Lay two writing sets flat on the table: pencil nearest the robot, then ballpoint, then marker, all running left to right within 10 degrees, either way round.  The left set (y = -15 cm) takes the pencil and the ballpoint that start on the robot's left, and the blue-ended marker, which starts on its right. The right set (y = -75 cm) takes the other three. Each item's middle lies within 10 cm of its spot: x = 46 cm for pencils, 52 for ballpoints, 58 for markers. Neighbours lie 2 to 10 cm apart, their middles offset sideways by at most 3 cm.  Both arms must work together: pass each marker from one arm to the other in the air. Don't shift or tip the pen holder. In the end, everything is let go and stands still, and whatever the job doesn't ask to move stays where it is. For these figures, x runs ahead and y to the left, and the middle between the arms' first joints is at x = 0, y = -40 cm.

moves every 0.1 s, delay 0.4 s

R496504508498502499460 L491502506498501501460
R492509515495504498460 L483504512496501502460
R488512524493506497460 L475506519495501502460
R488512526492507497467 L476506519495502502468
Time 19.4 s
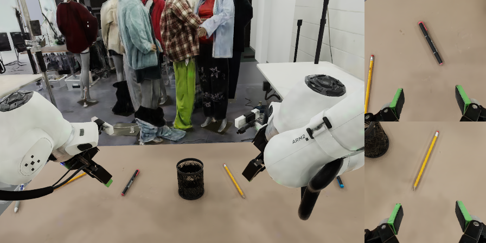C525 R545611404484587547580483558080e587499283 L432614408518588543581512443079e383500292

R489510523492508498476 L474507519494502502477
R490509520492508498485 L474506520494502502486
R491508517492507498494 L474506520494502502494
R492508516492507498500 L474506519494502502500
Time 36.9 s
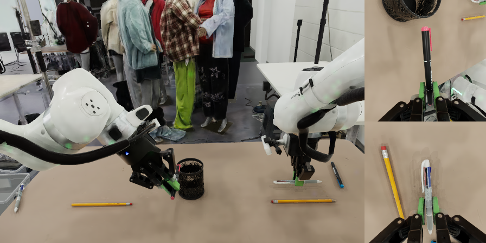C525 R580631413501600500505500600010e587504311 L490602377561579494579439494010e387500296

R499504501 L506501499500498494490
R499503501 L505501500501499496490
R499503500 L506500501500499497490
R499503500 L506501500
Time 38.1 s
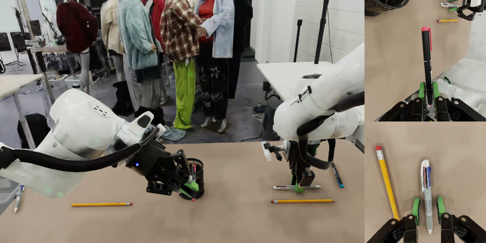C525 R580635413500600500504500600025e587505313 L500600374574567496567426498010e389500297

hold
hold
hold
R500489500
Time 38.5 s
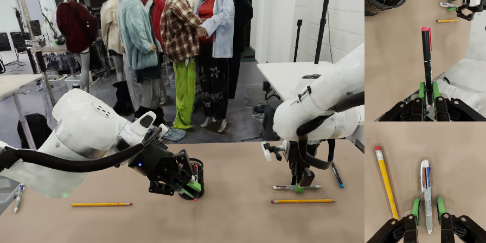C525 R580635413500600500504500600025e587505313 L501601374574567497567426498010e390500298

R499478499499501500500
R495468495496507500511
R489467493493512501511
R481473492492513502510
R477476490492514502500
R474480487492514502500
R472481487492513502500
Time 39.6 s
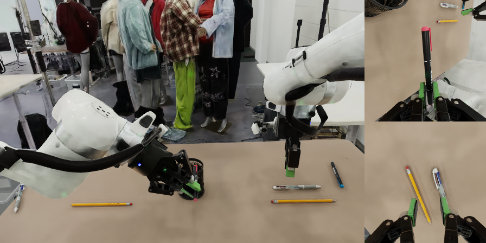C525 R567615408495599484534516593036e586503308 L501601374574567497567426498010e390500298

R470486486494513505500
R470487486494513505500
R469487485494514505500
R469487485494514505500
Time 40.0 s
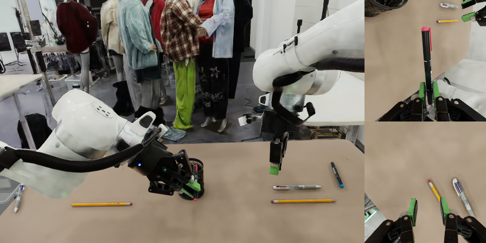C525 R556611403487597477550526583036e585503307 L501601374574567497567426498010e390500298

R469487486495513506500
R470487486495513506500
R470487485496513506500
R470487485496513507500
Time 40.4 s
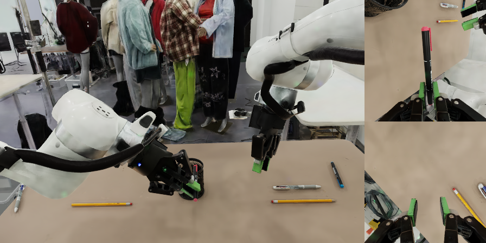C525 R544606398476593473564536568036e584502305 L501601374574567497567426498010e390500298

R473489487497514507500
R475491489496514507500
R477492490497514507500
R479492491497514507500
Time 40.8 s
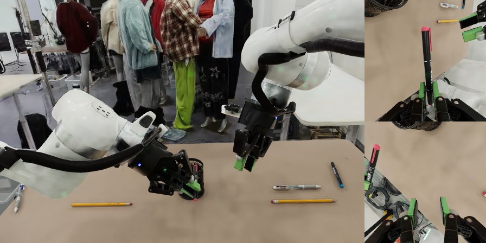C525 R531600392463589472572547551036e583501300 L501601374574567497567426498010e390500298

R483493492498514507500
R484494493498513508500
R485496495499514508500
R487496496499513507500
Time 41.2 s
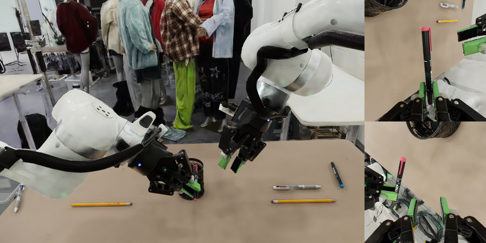C525 R520596388447582478576557530036e583500293 L501601374574567497567426498010e390500298

R492497496500508504500
R493497497500508505500
R492498499500510506500
R494499497500508505500
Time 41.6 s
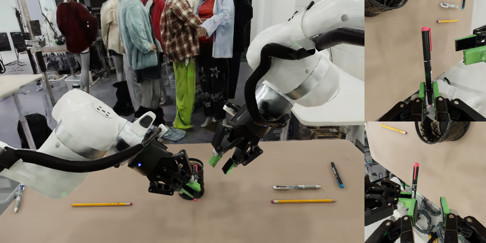C525 R514594387436575488574566513036e584500287 L501601374574567497567426498010e390500298

R493498497500508505500
R493497500500511506500
R495499498501507504500
R495499497
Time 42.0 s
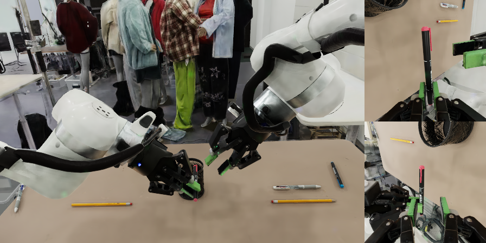C525 R512594386430572495571570505036e584499283 L501601374574567497567426498010e390500298

R494498500
R496499500
R497500500
hold
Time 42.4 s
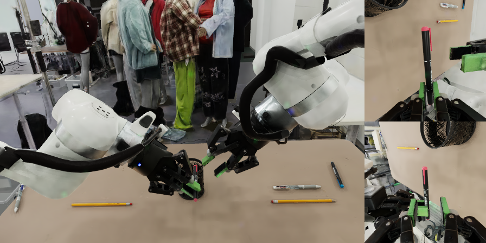C525 R509593386426568503568574497036e585499279 L501601374574567497567426498010e390500298

hold
hold
R495503500
R490508500
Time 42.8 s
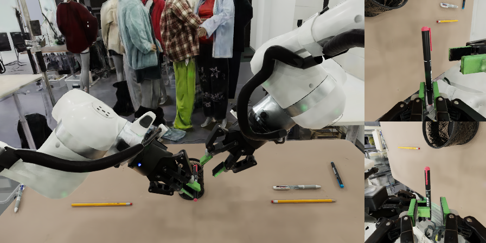C525 R508593386426568502567574497036e584499280 L501601374574567497567426498010e390500298

R488512501
R488511502
R491507502
R492506501
R495504500
R495503500
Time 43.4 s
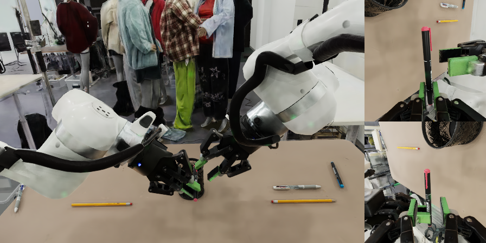C525 R505597386426568502567574497036e584499282 L501601374574567497567426498010e390500298

R495503500
R495503501
R496504501
R495504501
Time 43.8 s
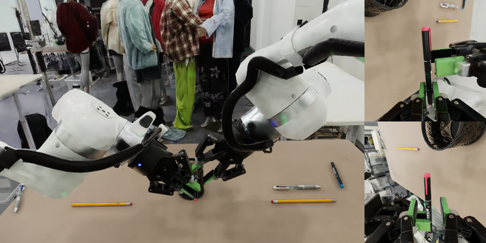C525 R502599386426567502567574497036e583500285 L501601374574567497567426498010e390500298

R496503500500500501464
R497502500500500501464
R499500501501500500466
R499500500501500500475
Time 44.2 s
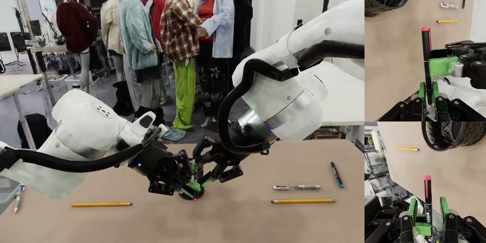C525 R500601386426567502567574497036e582500287 L501601374574567497567426498010e390500298

R499500500500500500484
R499500499500500500489
R499500499500500500489
R500500499500500500489 L500499500500500499526
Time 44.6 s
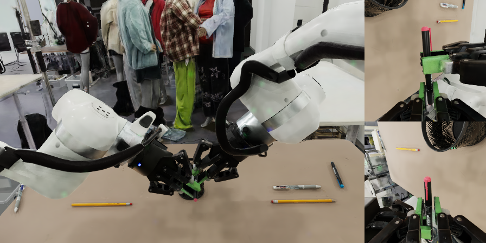C525 R499602386426567503567574497011e582500287 L501601374574567497567426498010e390500298

R500500499 L500499500500500499526
L499499500500500499525
L499499499500501500517
R511500501500502499490 L489497500500500501508
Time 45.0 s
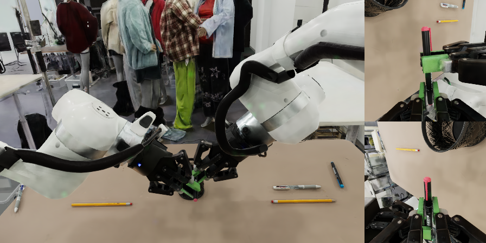C525 R499602386426567503567574497011e582500287 L501601374574567497567426498010e390500298

R522500501500504499490 L479495500
R531502503500508496490 L469493501500499502500
R533503506499511493490 L466494501500498504500
R531505511499513492490 L465497504500498505500
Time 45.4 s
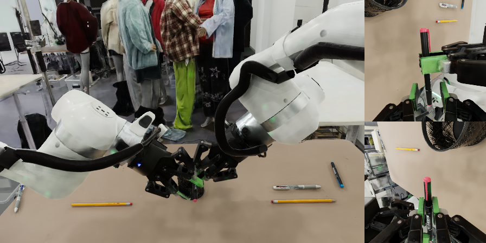C525 R500602386426567504567574496010e582500286 L500600374574567497567426498036e388500296

R530506513498513493490 L465498504500498505500
R530509514498513493490 L465501506500498505500
R530508515498512492490 L466501506500498505500
R529507515498512493490 L467504507499498505500
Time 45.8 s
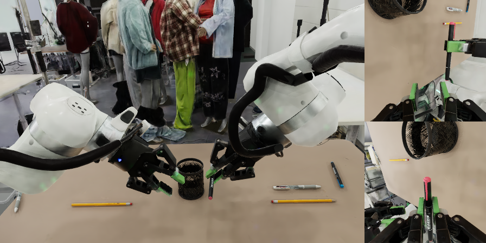C525 R512603389432572513571569487010e584499282 L489598375572570499570428499035e382500292

R529507516497513493490 L466505508499497505500
R529509516497513493490 L467506509500497505500
R528509517496513493490 L467506508500498505500
R528509517496513494490 L468507509499498505500
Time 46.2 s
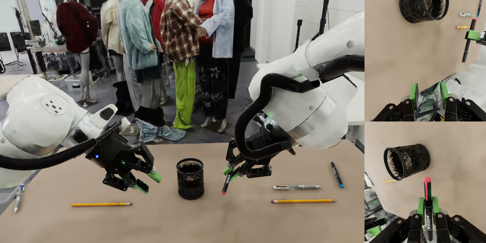C525 R525606395443579523573561471010e583500280 L474598378566575501575434501035e377500286

R529508518496513494490 L467507510499498505500
R528509517495513494490 L468507510500498505500
R528509517495512493490 L468507509500498505500
R529508518495512494490 L468507509499498505500
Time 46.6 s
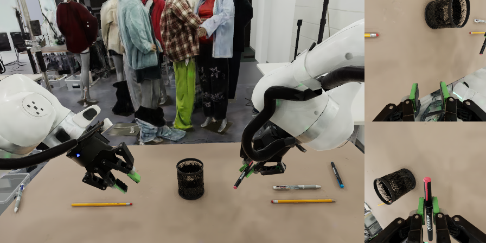C525 R539609403457586529570552451010e582500283 L459601383560580504580440505035e375501283

R529508518495513495490 L467507509499497505500
R529508518494513495490 L467507510499497505500
R528508518494513495490 L468508510499498505500
R528508517494513495490 L468508510499498505500
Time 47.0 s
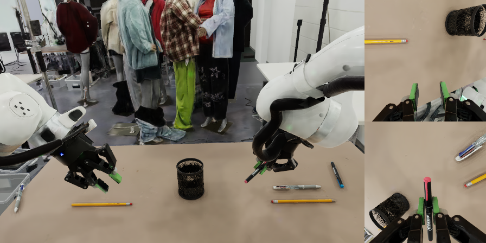C525 R551613410470591530563542435010e582500289 L445604387554584505583446508035e375501282

R529508517494513495490 L468508511499498505500
R528509517493513496490 L468507511499498505500
R527509517493513496490 L468507511499498505500
R525510515493512497490 L468507511499498505500
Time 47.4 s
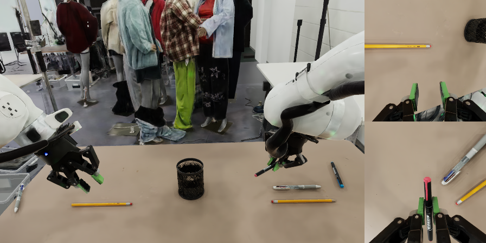C525 R562616416481594528552534422010e583500296 L433607391549587506586451512035e375501282

R523510513493512497490 L468508510499498504500
R519511511493513497490 L468508511499498504500
R517511510493513497490 L468508511499498505500
R512512508493513498490 L468507511499498505500
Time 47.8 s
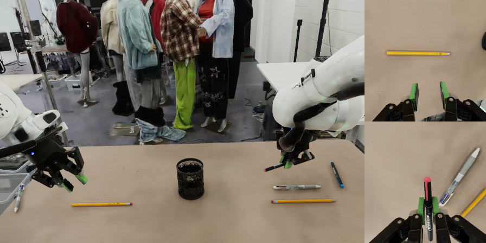C525 R573620422491597522537524410010e587502305 L420610396542590507589457515035e377500284

R511512507493513498490 L468507510499497505500
R508512505492513498490 L467508510498497505500
R505511503492513499490 L468508511498498505500
R503509502494509500490 L468507512498498505500
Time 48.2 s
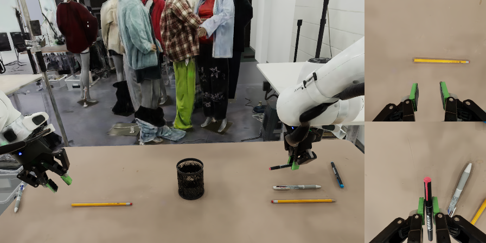C525 R581625427497599512516512402010e590506315 L404614401535593508591464520035e378500289

R503509502496506499490 L468507511499498504500
R502509501498503499490 L468507510499498504500
R501508501 L468508510499498505500
R502507500 L470507510498498505500
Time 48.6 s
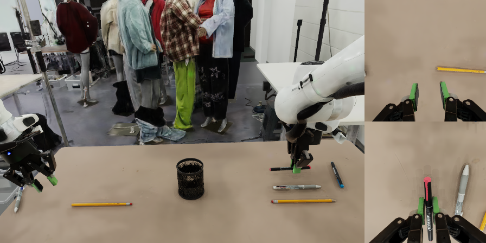C525 R583629428499600502500502400010e592509321 L392617405529595507593470524035e378500294

R502506500 L473506509498498505500
R501506501 L476505508498498505500
R501504501 L479505507498497505500
R502503501500500500515 L483505506498497504500
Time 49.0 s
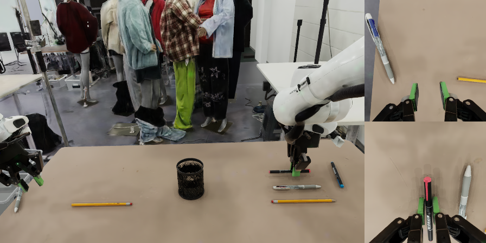C525 R583633428500600500496500400010e592510324 L379620409522597507593477527035e379500300

R502501500500500500514 L483504506499498504500
R502501500500500500515 L485503505499498505500
R501501500500500500507 L487503504498497505500
L493502503499498503500
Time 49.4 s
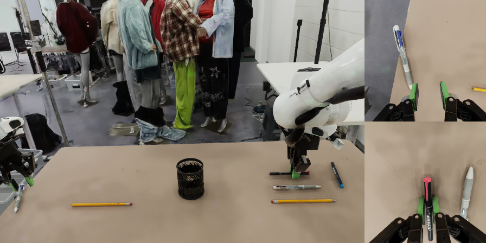C525 R583634428500600500496500400010e592511325 L370622412515599505594484531035e379501305

L494502503499499503500
L493502502499498503500
L493502502499498503500
L494502502498499503500
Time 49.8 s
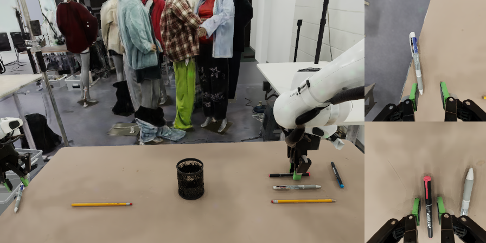C525 R584635428500600500496500400025e592511325 L364623414509600503593491535035e379501308

L493501502498498504500
L495501502499498503500
L496501502499499502500
L495502501499499502500
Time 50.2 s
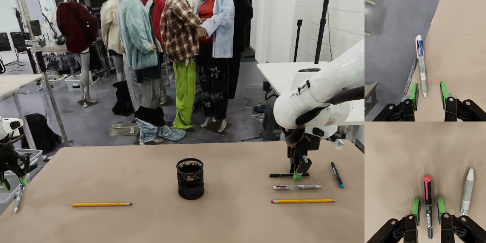C525 R584635428500600500496500400025e592511325 L362623414505600502593494537035e379502310

L496501501
L498501501
hold
hold
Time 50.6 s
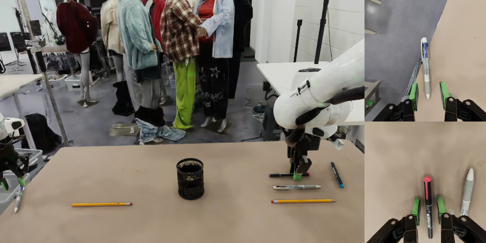C525 R584635428500600500496500400025e592511325 L359624415501600501592499539035e379502311

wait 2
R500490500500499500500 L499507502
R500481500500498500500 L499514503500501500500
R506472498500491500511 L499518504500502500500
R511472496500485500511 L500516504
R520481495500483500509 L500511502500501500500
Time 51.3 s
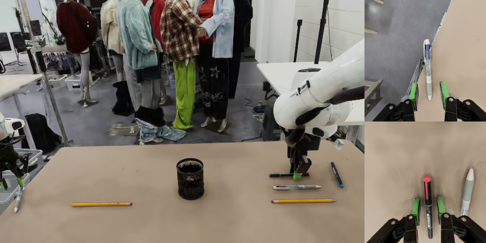C525 R584634428500600500496500400025e592510324 L359624415500600500592500539035e379502312

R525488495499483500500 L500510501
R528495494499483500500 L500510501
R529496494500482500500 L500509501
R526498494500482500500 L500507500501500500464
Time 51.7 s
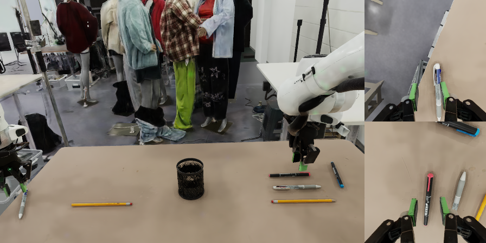C525 R589623428500600501516501401036e592508319 L358631416500600499593500537035e380504317

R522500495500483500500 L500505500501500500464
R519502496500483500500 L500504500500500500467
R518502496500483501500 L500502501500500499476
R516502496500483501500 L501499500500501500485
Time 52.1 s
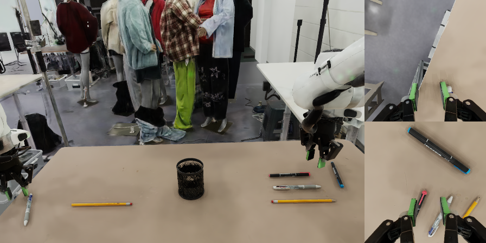C525 R601622426500600500542500409036e594507317 L358635416500600499593501537032e380504320

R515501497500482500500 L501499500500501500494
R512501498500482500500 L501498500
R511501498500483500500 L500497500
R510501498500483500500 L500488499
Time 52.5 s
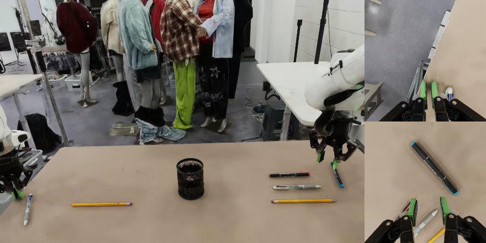C525 R608623424499600500564500423036e596507316 L358635416500600500593500537000e380504320

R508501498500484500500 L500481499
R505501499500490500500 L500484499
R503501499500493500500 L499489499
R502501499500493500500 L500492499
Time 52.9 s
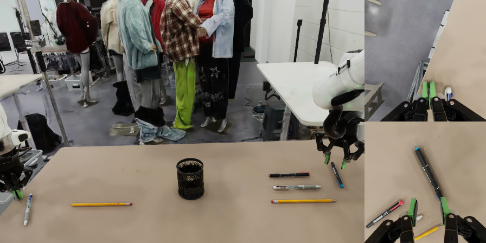C525 R613623424500600500581500441036e597507316 L359634417500600500593500536000e380504319

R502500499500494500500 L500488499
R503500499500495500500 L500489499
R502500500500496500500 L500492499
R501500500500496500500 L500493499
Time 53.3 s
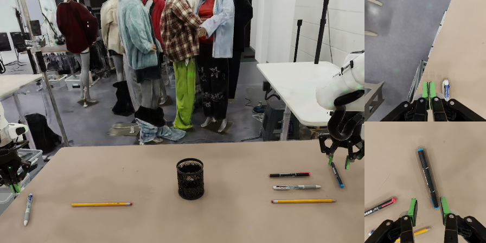C525 R615624423500600500590500456036e598507316 L359628417500600500593500536000e380503316

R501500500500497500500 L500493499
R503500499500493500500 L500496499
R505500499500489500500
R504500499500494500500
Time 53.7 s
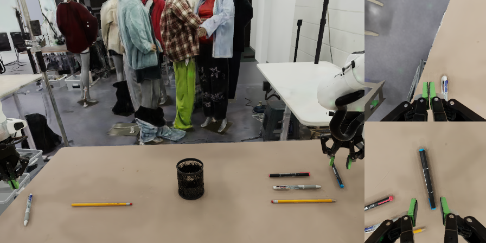C525 R615624423500600500592500462036e598507316 L359624417500600500593500536000e380503314

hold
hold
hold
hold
